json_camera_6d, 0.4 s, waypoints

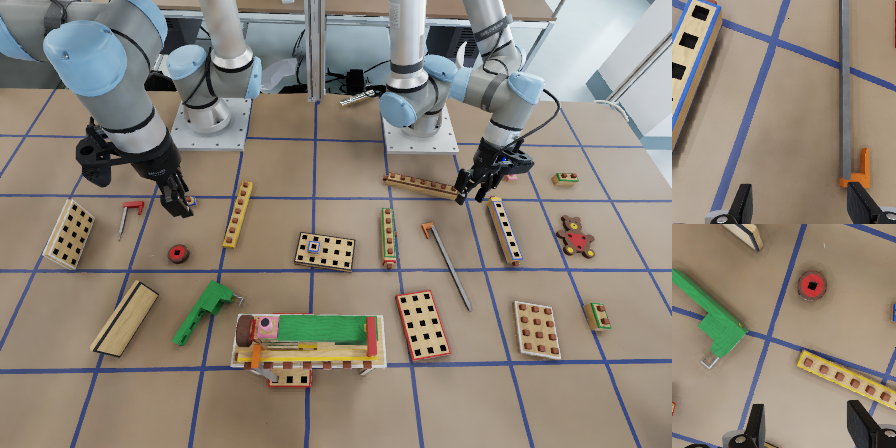R -304 -46 630, -5 50 87, -36 -82 45, 59. L 370 -65 872, -15 78 60, -91 13 -39, 66. Camera 809, 4 -50 -87
{"right": {"position": [-0.304, -0.046, 0.630], "rotation": [-0.932, 0.292, -0.216, -0.360, -0.817, 0.451], "gripper": 0.059}, "left": {"position": [0.370, -0.065, 0.872], "rotation": [0.380, 0.608, -0.697, -0.913, 0.129, -0.386], "gripper": 0.066}}

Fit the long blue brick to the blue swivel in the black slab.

{"right": {"position": [-0.304, -0.046, 0.630], "rotation": [-0.932, 0.291, -0.216, -0.360, -0.817, 0.451], "gripper": 0.058}, "left": {"position": [0.475, -0.081, 0.893], "rotation": [0.098, 0.517, -0.850, -0.995, 0.023, -0.101], "gripper": 0.066}}
